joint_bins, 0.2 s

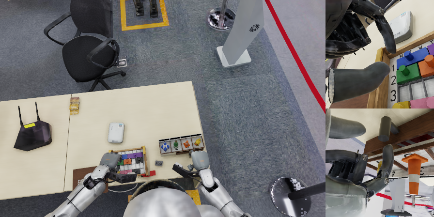R joints -4 -11 33 -77 74 -12 23, 374 -168 46, 21 7 -97, 92 33 22, 29, tips -50 146 34, -13 179 84, -19 120 31, -40 123 35, -59 115 34. L joints -15 36 -46 -101 -37 -19 29, 355 221 85, 6 3 -100, -97 25 -5, 19, tips 45 -120 83, 40 -147 118, 16 -111 61, -1 -116 67, -23 -112 66. Camera 35 -6 1305, 46 -1 -89, -6 -100 -2

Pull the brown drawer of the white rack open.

126 131 128 140 128 119 126 138 128 128 128 128 128 128 128 128 128 128 128 128 128 128 128 128 128 128 128 128 128 128 68 128 128 128 128 128 128 128 128 128 128 128 128 128 128 128
